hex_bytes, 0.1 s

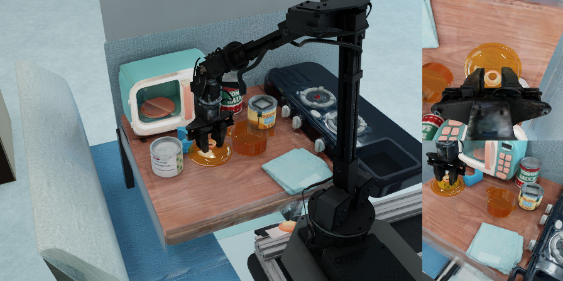R -3 553 686, 0 100 -1, -85 -1 -52, 23. Camera 656, 0 63 78, 100 0 0

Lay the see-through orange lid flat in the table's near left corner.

8508E58847F87EF818FFF
